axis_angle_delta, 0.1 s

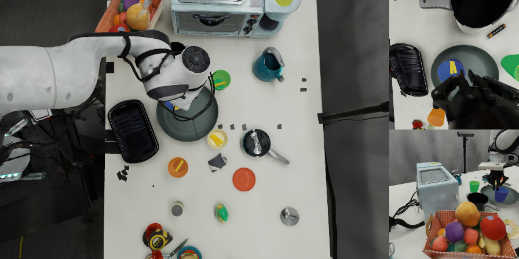R 684 3 80, -13 -1 -99, 99 4 -13, 20. Camera 657 -183 938, 3 7 -100, 95 -32 0

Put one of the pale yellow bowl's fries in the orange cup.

position: 0.1 -0.7 3.0; rotation: 0.20 -0.51 0.84 1.8; gripper: 2.0
